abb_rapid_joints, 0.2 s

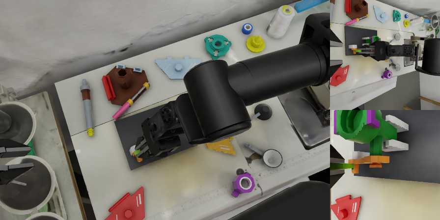R joints -66 -33 84 -121 121 -65 -5, 315 34 87, 4 48 -88, -100 3 -3, 10. L joints 11 84 24 -131 48 31 -73, 318 223 334, -6 -71 -70, -100 8 0, 21. Camera 148 47 799, 32 -14 -94, -39 -92 0
T_ROB_R: MoveAbsJ [-65.9,-32.8,83.7,-121.2,120.7,-64.9,-4.7], vmax, fine, tool0;
T_ROB_R: g_MoveTo 10.2;
T_ROB_L: MoveAbsJ [10.8,84.4,24.1,-130.6,48.0,30.9,-72.6], vmax, fine, tool0;
T_ROB_L: g_MoveTo 20.8;

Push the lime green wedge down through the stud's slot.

T_ROB_R: MoveAbsJ [-65.6,-32.8,84.2,-120.8,121.2,-64.4,-5.0], vmax, fine, tool0;
T_ROB_R: g_MoveTo 0.0;
T_ROB_L: g_MoveTo 21.6;
